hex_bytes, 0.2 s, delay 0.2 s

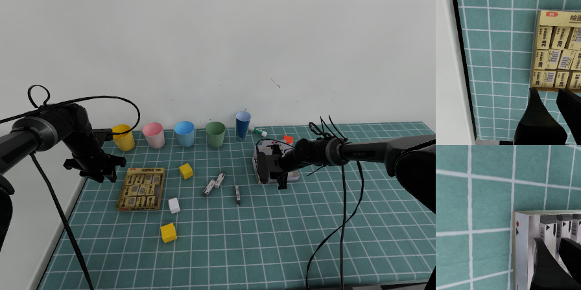R 181 579 391, -24 91 35, -8 -37 92, 24. L -312 481 302, -1 100 0, 100 1 7, 28. Camera 603, 1 75 66, 100 -1 0

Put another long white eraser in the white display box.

80E8068087E2709809C4A800800800800800800B97
